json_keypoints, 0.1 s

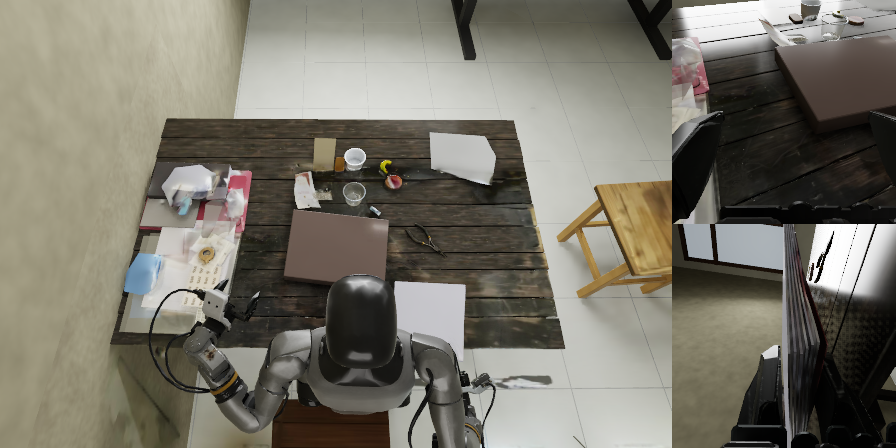R 57 -233 47, 98 16 8, 10 -9 -99, 16. L 163 281 152, 89 -36 -28, -36 -93 4, 82. Camera -144 48 1091, 46 1 -89, 3 -100 1
{"right": {"points": [-61.2, -252.0, 37.3, 55.1, -231.6, 65.0, 58.6, -234.7, 29.5]}, "left": {"points": [56.0, 324.4, 185.9, 144.2, 233.9, 153.8, 181.3, 328.7, 149.9]}}

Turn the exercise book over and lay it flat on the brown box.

{"right": {"points": [-38.8, -266.2, 59.2, 74.3, -231.9, 82.6, 77.9, -236.7, 63.5]}, "left": {"points": [56.1, 324.3, 186.0, 144.3, 233.9, 154.0, 181.3, 328.6, 150.1]}}
